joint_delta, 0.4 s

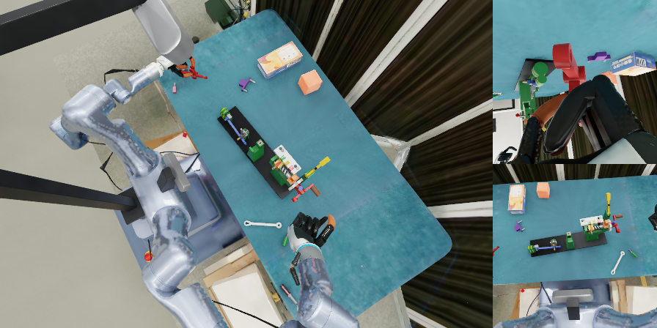R joints 17 -47 111 -90 115 95 -1, 395 -320 381, 96 -17 -22, -22 7 -97, 20, tips -35 95 112, -58 113 138, -43 77 79, -57 76 66, -73 78 56. L joints 42 -114 -81 -107 162 -3 -50, 310 433 132, 60 -62 -51, 77 62 15, 15, tips 12 97 115, 35 117 140, 30 83 80, 44 81 69, 59 84 56. Camera 197 -224 1051, 12 20 -97, 87 -50 0

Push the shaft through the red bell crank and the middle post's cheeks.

R485452473507461427565510t500500501i500501500 L509620513500486623479485t500500500
